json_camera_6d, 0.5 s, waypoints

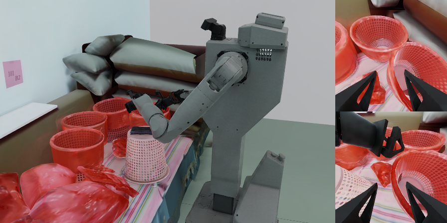R -97 -12 2081, -86 44 25, 11 -33 94, 67. L -244 -25 2109, -34 25 91, 82 -39 41, 67. Camera 1016, 0 -94 -34
{"right": {"position": [-0.097, -0.012, 2.081], "rotation": [-0.498, -0.835, -0.234, 0.105, -0.326, 0.940], "gripper": 0.067}, "left": {"position": [-0.244, -0.025, 2.109], "rotation": [-0.456, -0.886, 0.079, 0.824, -0.387, 0.414], "gripper": 0.067}}

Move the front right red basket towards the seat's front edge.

{"right": {"position": [-0.105, -0.016, 2.090], "rotation": [-0.493, -0.836, -0.240, 0.114, -0.336, 0.935], "gripper": 0.068}, "left": {"position": [-0.240, -0.028, 2.132], "rotation": [-0.458, -0.885, 0.083, 0.824, -0.388, 0.413], "gripper": 0.067}}
